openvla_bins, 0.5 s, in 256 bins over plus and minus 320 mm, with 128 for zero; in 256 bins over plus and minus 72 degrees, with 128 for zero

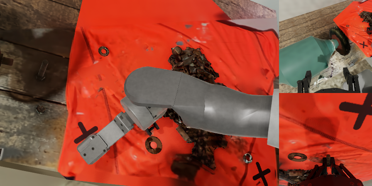R -3 54 833, -8 17 98, -65 -76 8, 8. L -327 -32 382, 14 -33 93, 82 56 8, 72. Camera 727, 38 -41 -83

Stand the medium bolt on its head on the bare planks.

126 125 116 120 114 136 9 128 128 128 128 128 128 255
